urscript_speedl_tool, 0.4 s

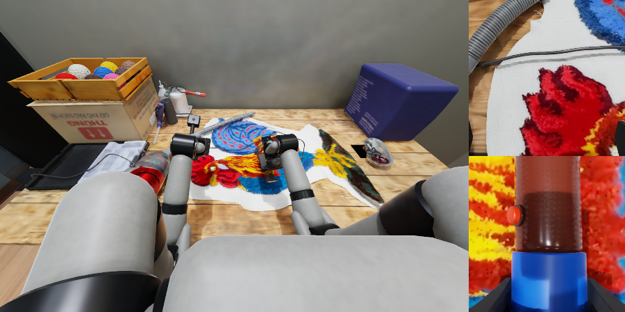R 150 550 470, -5 92 40, 98 -2 18, 44. L -171 438 499, -12 64 76, 98 19 0, 89. Base. Camera 627, 0 71 70, 100 0 0

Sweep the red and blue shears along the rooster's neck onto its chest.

speedl(in_tool([-0.096, 0.037, -0.025, 0.05, 0.03, -0.02]), a=5) # right
rq_move(255) # right
speedl(in_tool([0.000, 0.000, 0.000, 0.00, 0.00, 0.00]), a=5) # left
rq_move(2) # left
set_base([0.000, 0.000, 0.000])
